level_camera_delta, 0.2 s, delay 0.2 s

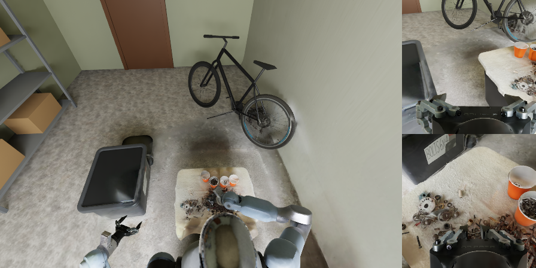R 35 1248 506, -42 82 39, 68 1 73, 23. L -413 1118 329, 26 56 79, 95 0 -32, 103. Camera 1356, -1 74 67, 100 1 0

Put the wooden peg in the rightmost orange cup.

R438523536491488488499
